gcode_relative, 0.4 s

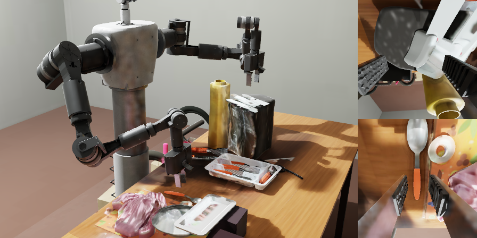R 454 -223 75, 9 2 -100, 6 -100 -1, 31. L 459 398 352, -1 -2 -100, -1 -100 2, 80. Camera 1299 -1473 894, -53 78 -34, 83 56 0

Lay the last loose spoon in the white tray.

T1 G91 G1 X-0.7 Y0.9 Z-42.7 A-0.5 B-0.1 C0.0 S30.9
